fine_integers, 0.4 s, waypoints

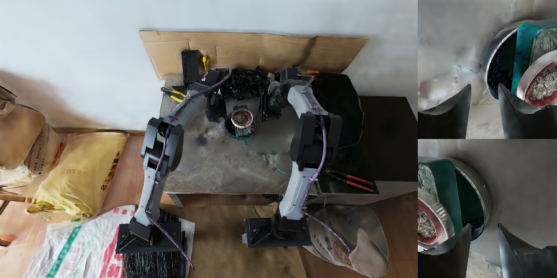R 444 -218 62, 29 37 -88, 2 -92 -38, 32. L 448 -53 60, 28 -37 -89, 0 -92 38, 33. Camera -45 19 857, 45 -1 -89, -4 -100 0
44411,-21794,6163,-27213,521,-4141,3168,44846,-5251,5961,27246,758,3897,3260

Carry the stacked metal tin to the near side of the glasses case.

44095,-21381,2788,-27464,885,-3349,3240,44426,-5529,2970,27448,831,3381,3238
